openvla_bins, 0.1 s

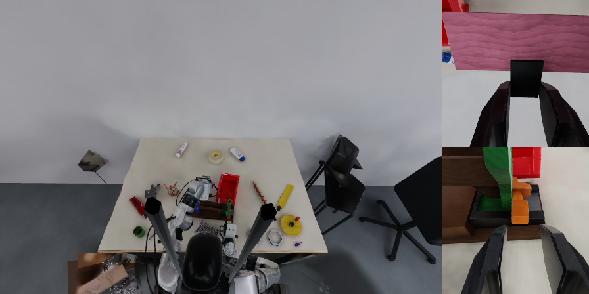R 44 415 983, 5 -48 88, 99 15 2, 25. L -83 176 985, -7 -6 100, -99 -12 -8, 23. Camera 1061, 1 -65 -76

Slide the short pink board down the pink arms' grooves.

128 128 128 128 128 128 76 130 130 130 128 129 127 0
